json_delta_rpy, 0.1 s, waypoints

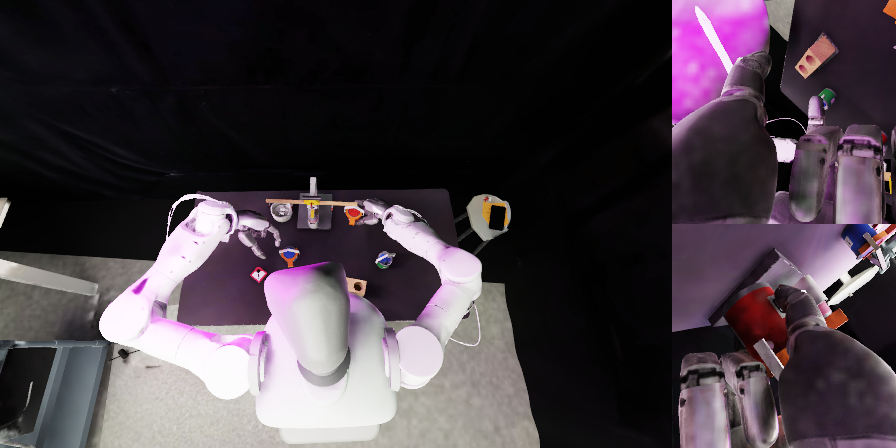R 535 -129 93, -5 63 -78, -100 -8 0, 47, tips -46 -70 196, -44 -133 201, -24 -81 96, -2 -80 90, 17 -88 80. L 338 189 285, -60 -29 -75, 74 -57 -36, 53, tips -48 66 189, -47 135 195, -24 86 93, -4 87 86, 15 92 76. Camera 41 -14 1267, 36 -2 -93, -3 -100 2

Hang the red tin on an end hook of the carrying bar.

{"right": {"position": {"x": 0.2, "y": 9.7, "z": -23.6}, "rotation": {"roll": 0.0, "pitch": 0.0, "yaw": 0.5}, "grip": 0.00, "thumb": {"thumb_x": -0.2, "thumb_y": 0.4, "thumb_z": 0.0}, "index": {"index_x": 0.2, "index_y": 0.4, "index_z": 0.0}, "ring": {"ring_x": 0.0, "ring_y": -0.1, "ring_z": -0.1}, "little": {"little_x": 0.0, "little_y": -0.1, "little_z": -0.1}}, "left": {"position": {"x": 0.6, "y": 0.1, "z": 0.0}, "rotation": {"roll": 0.0, "pitch": -0.1, "yaw": -0.1}, "grip": 0.59, "thumb": {"thumb_x": 0.0, "thumb_y": 0.2, "thumb_z": 0.0}, "index": {"index_x": 0.1, "index_y": -0.4, "index_z": 0.0}, "ring": {"ring_x": 0.1, "ring_y": -0.1, "ring_z": 0.1}}}
